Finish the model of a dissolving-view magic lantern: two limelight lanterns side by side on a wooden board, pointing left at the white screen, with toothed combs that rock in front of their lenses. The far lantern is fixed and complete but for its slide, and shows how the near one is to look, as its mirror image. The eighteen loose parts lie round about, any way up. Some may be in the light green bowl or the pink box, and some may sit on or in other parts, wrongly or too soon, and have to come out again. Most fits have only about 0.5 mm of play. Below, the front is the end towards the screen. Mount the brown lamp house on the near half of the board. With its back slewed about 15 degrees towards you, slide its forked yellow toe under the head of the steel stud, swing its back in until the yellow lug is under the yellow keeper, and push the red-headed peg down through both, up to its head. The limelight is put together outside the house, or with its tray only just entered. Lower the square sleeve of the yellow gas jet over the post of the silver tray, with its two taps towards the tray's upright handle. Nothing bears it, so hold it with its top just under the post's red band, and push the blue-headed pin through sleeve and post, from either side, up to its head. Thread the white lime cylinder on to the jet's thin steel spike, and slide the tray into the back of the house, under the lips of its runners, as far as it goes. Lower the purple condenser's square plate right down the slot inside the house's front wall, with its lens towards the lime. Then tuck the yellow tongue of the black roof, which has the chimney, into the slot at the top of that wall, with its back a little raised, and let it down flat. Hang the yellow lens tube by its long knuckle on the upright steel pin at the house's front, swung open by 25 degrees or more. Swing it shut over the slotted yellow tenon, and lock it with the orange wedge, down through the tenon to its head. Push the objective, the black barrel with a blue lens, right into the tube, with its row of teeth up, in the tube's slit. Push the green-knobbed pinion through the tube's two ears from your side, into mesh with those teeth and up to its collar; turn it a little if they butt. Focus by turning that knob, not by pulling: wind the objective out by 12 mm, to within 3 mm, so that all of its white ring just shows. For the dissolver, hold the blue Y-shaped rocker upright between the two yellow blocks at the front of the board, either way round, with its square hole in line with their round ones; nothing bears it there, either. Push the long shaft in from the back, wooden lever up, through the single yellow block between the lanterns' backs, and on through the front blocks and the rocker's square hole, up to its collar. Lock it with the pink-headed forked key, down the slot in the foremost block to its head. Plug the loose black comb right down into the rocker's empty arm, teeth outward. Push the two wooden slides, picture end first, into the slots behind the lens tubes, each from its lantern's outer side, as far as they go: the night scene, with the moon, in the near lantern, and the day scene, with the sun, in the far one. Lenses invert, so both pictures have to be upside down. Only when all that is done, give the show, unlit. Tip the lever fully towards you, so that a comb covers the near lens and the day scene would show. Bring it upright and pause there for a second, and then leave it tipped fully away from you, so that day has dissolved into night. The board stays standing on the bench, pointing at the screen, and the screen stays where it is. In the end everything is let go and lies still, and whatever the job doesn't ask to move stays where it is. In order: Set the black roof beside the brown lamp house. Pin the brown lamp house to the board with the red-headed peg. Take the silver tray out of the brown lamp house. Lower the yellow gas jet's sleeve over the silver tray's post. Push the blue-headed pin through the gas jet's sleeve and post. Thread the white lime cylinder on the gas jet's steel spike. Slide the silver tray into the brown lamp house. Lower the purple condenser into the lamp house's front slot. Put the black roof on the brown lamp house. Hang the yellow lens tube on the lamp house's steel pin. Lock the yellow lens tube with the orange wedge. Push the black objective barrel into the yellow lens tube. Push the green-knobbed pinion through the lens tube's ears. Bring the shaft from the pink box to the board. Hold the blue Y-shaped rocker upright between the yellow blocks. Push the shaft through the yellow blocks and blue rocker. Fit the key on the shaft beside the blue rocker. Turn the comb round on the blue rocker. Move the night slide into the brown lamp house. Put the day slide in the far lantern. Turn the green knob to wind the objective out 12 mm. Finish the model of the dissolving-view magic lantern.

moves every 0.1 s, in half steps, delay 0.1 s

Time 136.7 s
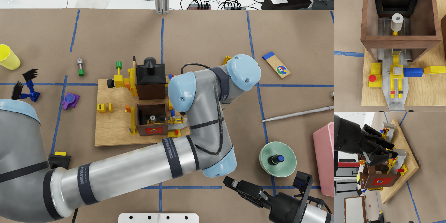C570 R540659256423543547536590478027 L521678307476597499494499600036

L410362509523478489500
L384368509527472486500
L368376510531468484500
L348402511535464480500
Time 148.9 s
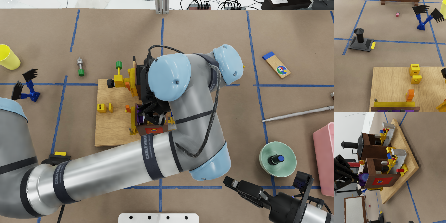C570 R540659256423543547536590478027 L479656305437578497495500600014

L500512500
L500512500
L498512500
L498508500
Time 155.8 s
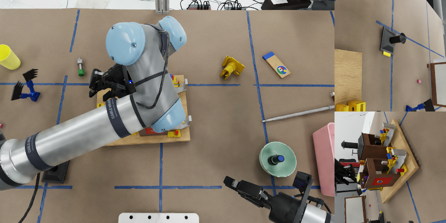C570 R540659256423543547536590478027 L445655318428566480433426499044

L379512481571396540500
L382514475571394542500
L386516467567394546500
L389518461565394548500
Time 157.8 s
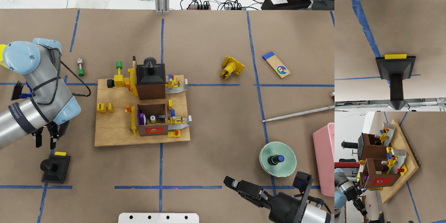C570 R540659256423543547536590478027 L402677282489551415599499487044

L504504496
hold
hold
hold
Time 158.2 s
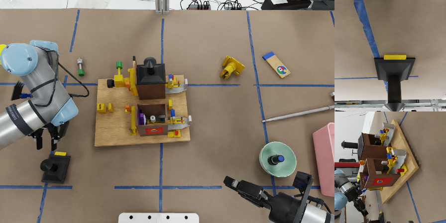C570 R540659256423543547536590478027 L402677281492551414600500491044

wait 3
L499518486
L498538472
L495556458
L495568448
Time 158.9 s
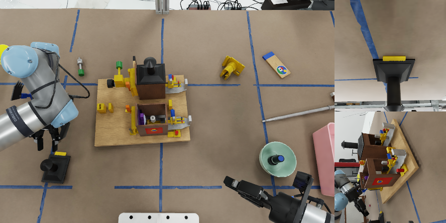C570 R540659256423543547536590478027 L402679280492551414600500491044

L495560448
L495550454
L495538458
L496530462
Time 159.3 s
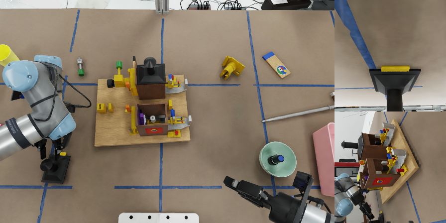C570 R540659256423543547536590478027 L402687274492551414600500491044

L496526464
L496524464
L496518470
L497514476
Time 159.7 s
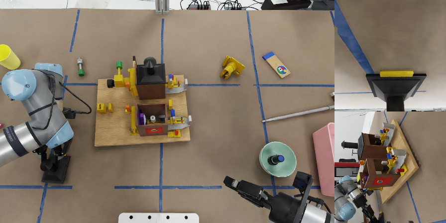C570 R540659256423543547536590478027 L401690270492551414600500491044

L499510482
L499508488
L500506492
L500504494
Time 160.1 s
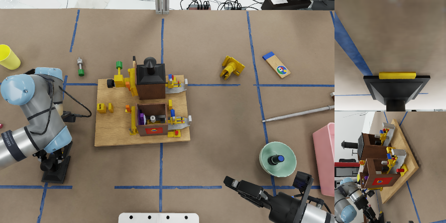C570 R540659256423543547536590478027 L401691268492551414600500491044

L500502496500500500460
L498500498500500500460
L498500498500500500460
hold
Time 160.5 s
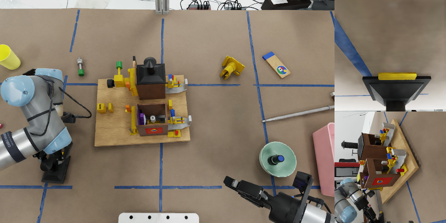C570 R540659256423543547536590478027 L401692267492551414600500491037

L500500500500500500470
L500500500500500500474
L500500500500500500474
L500476500500500500474
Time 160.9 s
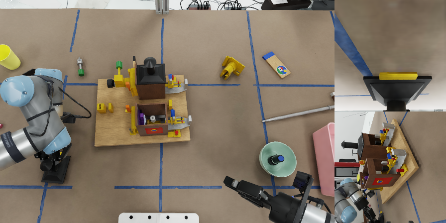C570 R540659256423543547536590478027 L401692267492551414600500491027

L500450500
L502428500
L500412504502498500490
L520404505506490502490
L539396508510480503490
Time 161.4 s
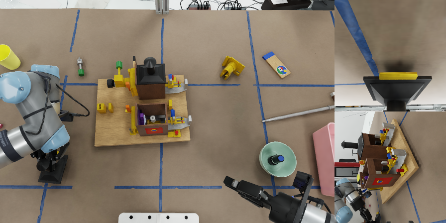C570 R540659256423543547536590478027 L402684267492551414600500491027

L575392512516464505490
L603390514522450507490
L625388516527440508490
L639388520529434510490
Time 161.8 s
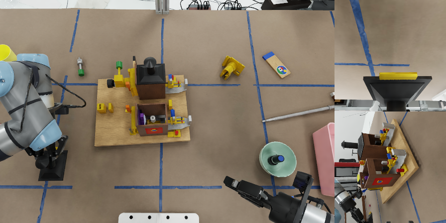C570 R540659256423543547536590478027 L409672268502557418600502504027

L647386519531432510490
L647386519531432510490
L615408513522446507490
L619408515522444505490
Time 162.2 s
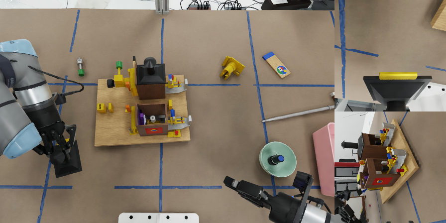C570 R540659256423543547536590478027 L426660270520567428595504530027

L625408516524440505490
L634418526522434503490
L614436523518444501490
L630442532516434497490
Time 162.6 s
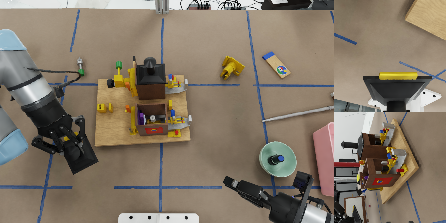C570 R540659256423543547536590478027 L439651272532574441586503550027

L645458547511424491490
L658470563509416485490
L669480580503408478490
L676486594498404472490
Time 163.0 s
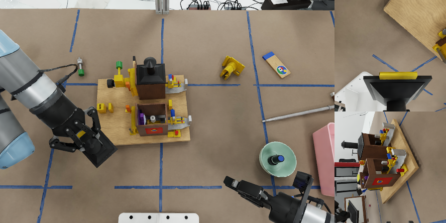C570 R540659256423543547536590478027 L452646276545577454572499569027

L677488606492402464490
L673488614485404459490
L665486618481410453490
L658486621477416449490
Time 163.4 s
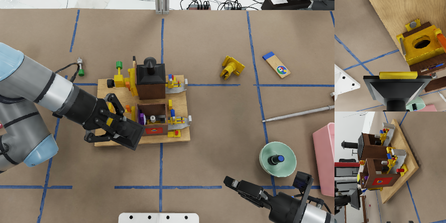C570 R540659256423543547536590478027 L473645287566571477540492591027

L633498608479428453490
L610508594481440457490
L570526566486458469490
L539540542491474481490
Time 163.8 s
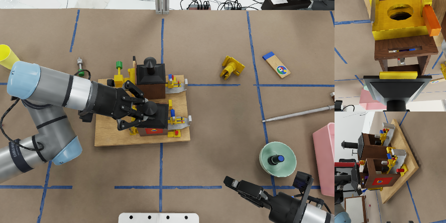C570 R540659256423543547536590478027 L492645302585553499504496600027

L519536523495486488490
L509528513498492494490
L504516508
L502508504
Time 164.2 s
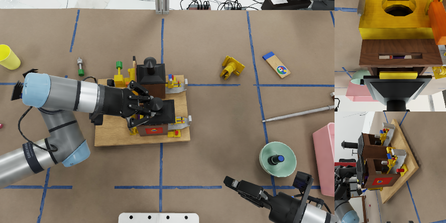C570 R540659256423543547536590478027 L495649306588548504495499600027

L502504502
hold
hold
hold
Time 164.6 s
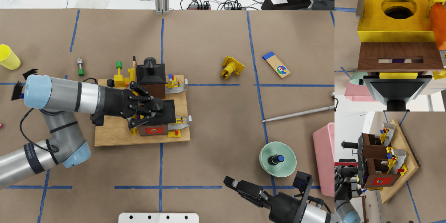C570 R540659256423543547536590478027 L495650306588547505494500600027

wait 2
L498500500
L496502500
L496502500
L494504500500500502490
L494506500
L492508500
L492506500500500504490
L492506500
L492504500
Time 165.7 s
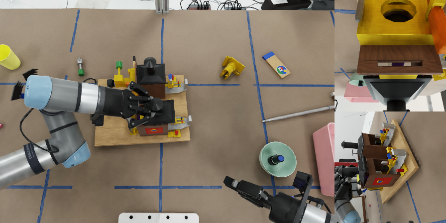C570 R540659256423543547536590478027 L495651306588548505494500600027

L490504501
L490502501
L490502501
L488500501
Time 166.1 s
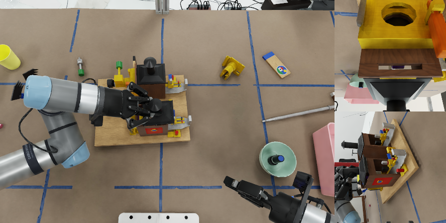C570 R540659256423543547536590478027 L494651306587549505494499600027

L488500501
L488498501
L490498501
L490498501
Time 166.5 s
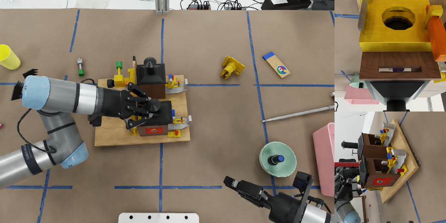C570 R540659256423543547536590478027 L493652306587549505494500600027

L490498501
L488500501
L488500501
L490500501
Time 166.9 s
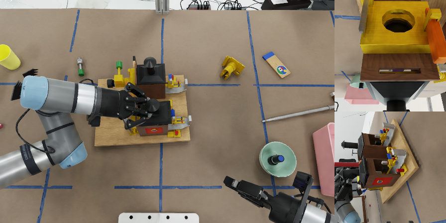C570 R540659256423543547536590478027 L492652306587549505494499600027

L492498502
L494498500
L496498500
hold
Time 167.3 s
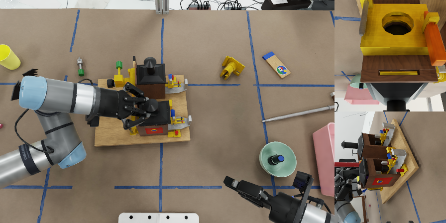C570 R540659256423543547536590478027 L492652306587549505494499600027

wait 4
L498500502
L496500502
L494500500
L494500500
L494502500498500504490
L494504498498500506490
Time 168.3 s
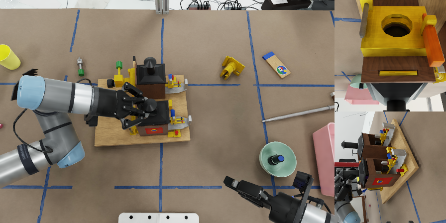C570 R540659256423543547536590478027 L491652306587549505494499600027

L498506500499500510490
L500508500499500512490
L502508500499500512490
L502508500499500514490
